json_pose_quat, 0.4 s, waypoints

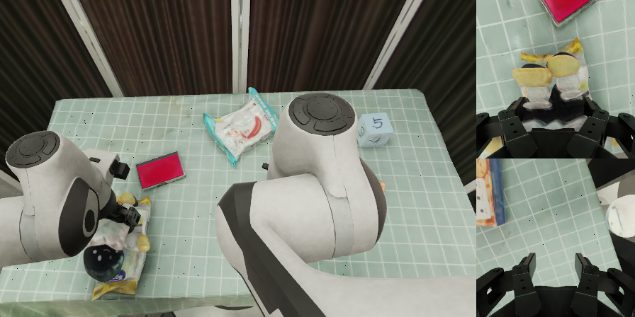R 337 -79 172, 0 0 -100, -95 30 0, 50. L 333 290 70, 1 0 -100, -16 -99 0, 68. Camera 133 -2 756, 48 3 -88, 6 -100 0
{"right": {"position": [0.337, -0.079, 0.172], "rotation": [0.000, 0.591, -0.807, 0.001], "gripper": 0.050}, "left": {"position": [0.333, 0.290, 0.070], "rotation": [0.002, -0.997, 0.081, -0.004], "gripper": 0.068}}

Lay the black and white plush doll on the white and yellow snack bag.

{"right": {"position": [0.343, -0.096, 0.168], "rotation": [-0.002, 0.589, -0.808, -0.002]}, "left": {"position": [0.329, 0.287, 0.075], "rotation": [0.001, -0.997, 0.077, -0.003], "gripper": 0.085}}
